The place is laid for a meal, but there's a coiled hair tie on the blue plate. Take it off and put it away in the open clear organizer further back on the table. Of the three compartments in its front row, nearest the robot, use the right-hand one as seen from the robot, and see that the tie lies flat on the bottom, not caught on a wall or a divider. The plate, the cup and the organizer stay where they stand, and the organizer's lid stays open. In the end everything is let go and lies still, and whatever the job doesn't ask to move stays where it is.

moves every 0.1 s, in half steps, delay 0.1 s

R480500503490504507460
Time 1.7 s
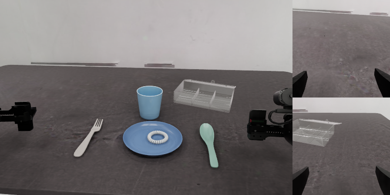C525 R572565365514525596599498486089 L422566377512528595599492490088

R460500507483506511460
R441492510473516518460
R429486515468524524466
R421486518466528529478
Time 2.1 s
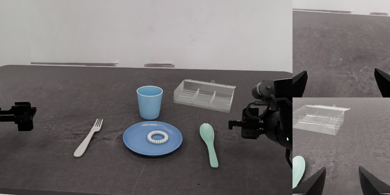C525 R560567366512542590599501486037 L422566377512528595599492490088

R421494516464528531491
R419502514462526531500
R417506514460526531500
R411510513458524531500
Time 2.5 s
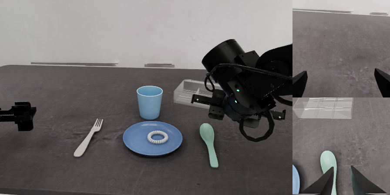C525 R543566370514566574595513471022 L422566377512528595599492490088

R409512511456522529500
R411516511456520527500
R413518510456520527500
R413524510456518527500
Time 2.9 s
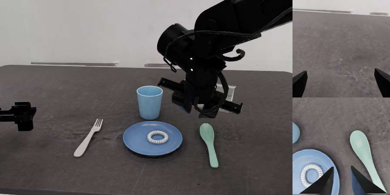C525 R525568373507585552588519456022 L422566377512528595599492490088

R413528512456518527500
R431532511459516521500
R447532510465514517500
R468524504477512510500
